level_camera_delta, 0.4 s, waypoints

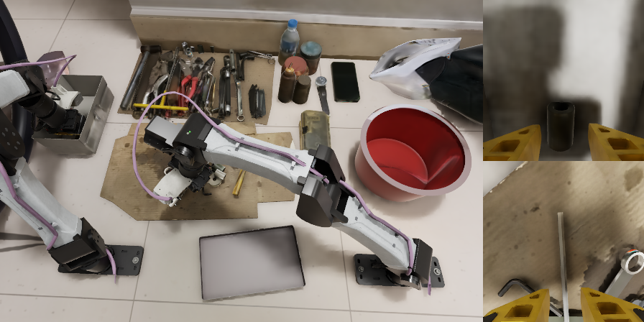R -153 662 282, -26 97 1, -79 -22 58, 22. L -513 689 459, 1 99 13, 100 0 -2, 33. Camera 722, -2 89 46, 100 2 0

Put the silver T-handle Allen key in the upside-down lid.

R493542503499503499499 L500459501500500500501
